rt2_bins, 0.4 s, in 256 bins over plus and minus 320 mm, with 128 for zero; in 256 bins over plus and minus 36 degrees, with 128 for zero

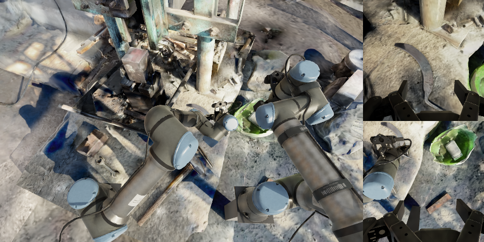R 363 -393 463, 14 3 -99, 19 -98 0, 88. L 539 -210 132, 62 15 -77, 22 -98 -1, 80. Camera -128 -26 1249, 48 1 -88, 2 -100 0

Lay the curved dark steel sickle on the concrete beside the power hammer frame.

1 128 128 128 128 128 128 0 128 128 128 128 128 128 22
